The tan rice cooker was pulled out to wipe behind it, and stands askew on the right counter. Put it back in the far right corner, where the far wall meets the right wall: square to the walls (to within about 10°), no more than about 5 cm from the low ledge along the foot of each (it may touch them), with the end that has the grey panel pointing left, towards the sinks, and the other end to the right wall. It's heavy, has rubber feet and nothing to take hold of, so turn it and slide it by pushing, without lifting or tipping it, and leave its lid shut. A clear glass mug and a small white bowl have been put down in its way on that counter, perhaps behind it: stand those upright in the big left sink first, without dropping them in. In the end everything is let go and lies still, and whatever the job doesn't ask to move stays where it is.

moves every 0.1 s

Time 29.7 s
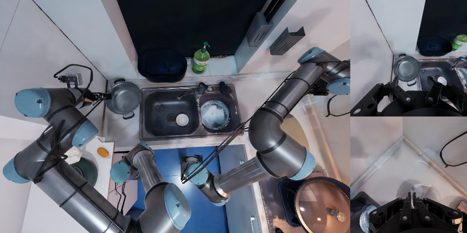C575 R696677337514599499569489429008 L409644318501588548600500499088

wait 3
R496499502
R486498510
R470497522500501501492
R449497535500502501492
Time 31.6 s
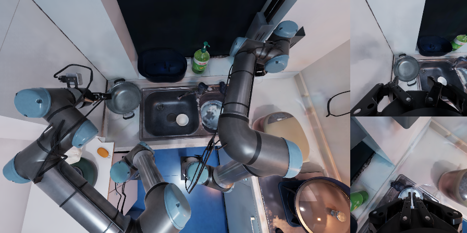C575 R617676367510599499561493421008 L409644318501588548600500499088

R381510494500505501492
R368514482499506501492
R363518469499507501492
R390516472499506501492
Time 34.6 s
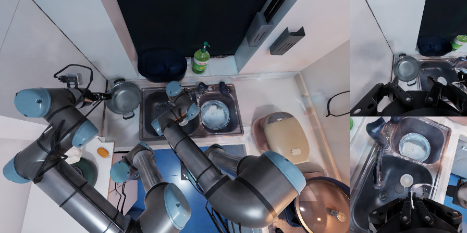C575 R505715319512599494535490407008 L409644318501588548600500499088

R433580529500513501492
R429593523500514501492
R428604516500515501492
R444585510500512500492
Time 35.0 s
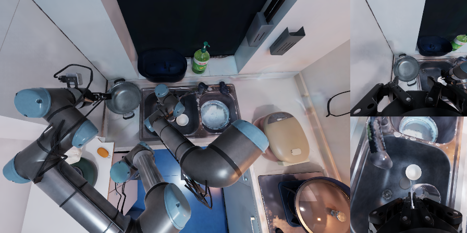C575 R487737326511599493524490403008 L409644318501588548600500499088

R442596504500513500492
R446600497500513500492
R449603492499513500492
R457596488499512500492
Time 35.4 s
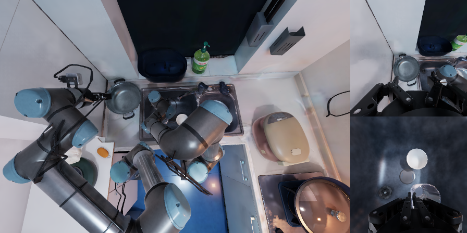C575 R474761326510599491514490401008 L409644318501588548600500499088

R468576488499510500492
R480551491500507500492
R488530494500504500492
R494516497
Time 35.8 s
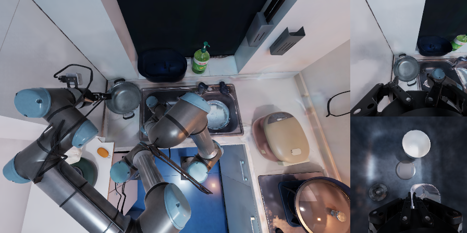C575 R468775324509599490507490401008 L409644318501588548600500499088

R497508498
R499504499
R499502500
hold
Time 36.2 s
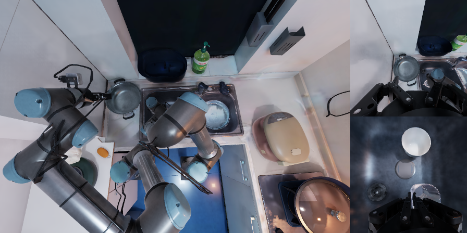C575 R468776323509599490507490401008 L409644318501588548600500499088

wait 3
R500501500
R500502500
R500503500
R500504500
R500503500500500500537
R500502500500500500537
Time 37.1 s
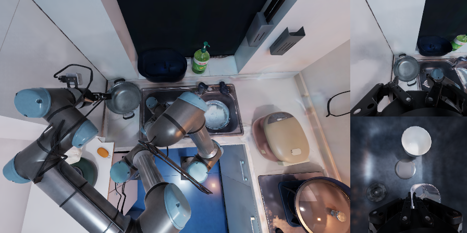C575 R468777323509599490506490401008 L409644318501588548600500499088

R500501500500500500537
R500500500500500500537
R499477501500500500530
R499455502500500500515
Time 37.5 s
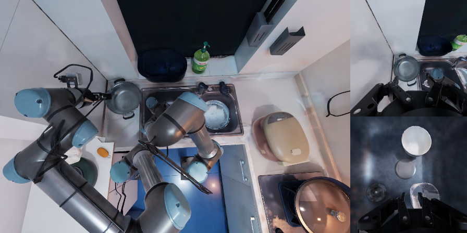C575 R468776324509599490506489401043 L409644318501588548600500499088

R500433503500497500500
R501418505501495500500
R508412507501490500500
R508431506501491500500
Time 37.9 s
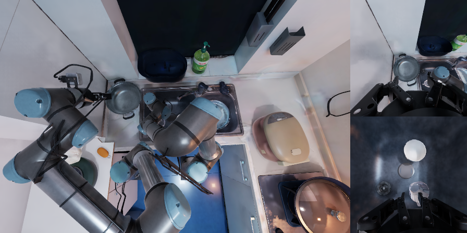C575 R468759325510599491510490401044 L409644318501588548600500499088

R514430508502489500500
R521430511502487500500
R528425514502484501500
R537422517503482501500
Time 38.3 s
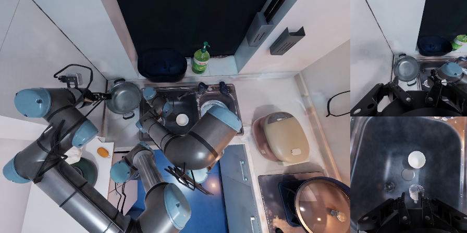C575 R472742327510599493521491403044 L409644318501588548600500499087

R543421519503481501500
R536439515502485501500
R540441516502484501500
R543442517502484501500
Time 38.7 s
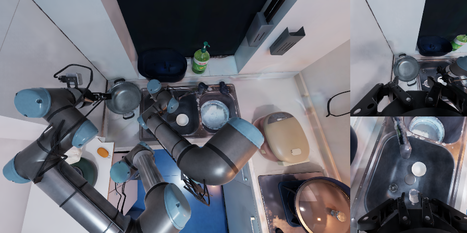C575 R481726331510599497534493406044 L409644318501588548600500499087

R550439520502482501500
R556435522502481501500
R561434524502480502495
R548449518502484501495
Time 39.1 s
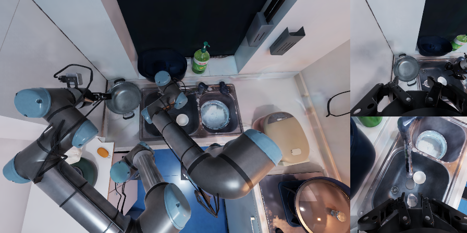C575 R491713336509600499546495412044 L409644318501588548600500499087

R550450518502484501495
R552451519502484501490
R558447522502482502500
R564444524502481502500
